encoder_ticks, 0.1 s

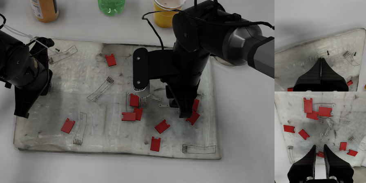R joints 30 116 -76 1 58 -61, 313 -113 52, -6 1 -100, 100 1 -6, 16. L joints -26 108 -57 4 26 -105, 341 142 27, 25 -12 -96, 94 -22 27, 0. Camera -3 4 710, 44 -6 -89, 0 -100 7
2386,3367,1181,2062,2712,1357,16,1747,3282,1395,2092,2345,852,0

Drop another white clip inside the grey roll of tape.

2381,3375,1181,2072,2699,1363,15,1750,3298,1409,2091,2340,855,0
